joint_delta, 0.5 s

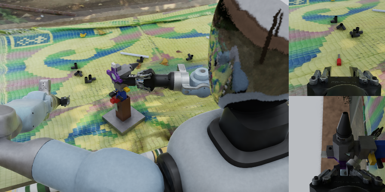R joints -4 46 -41 97 152 -20 -4, 540 92 260, 35 94 1, 0 1 -100, 16. L joints -32 -41 92 -65 -100 8 5, 745 325 51, 73 -26 -64, -34 -94 -1, 45. Camera -243 272 883, 71 -24 -66, -32 -95 0

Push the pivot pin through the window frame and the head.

R500500500500500500500484 L530484473534504505507501
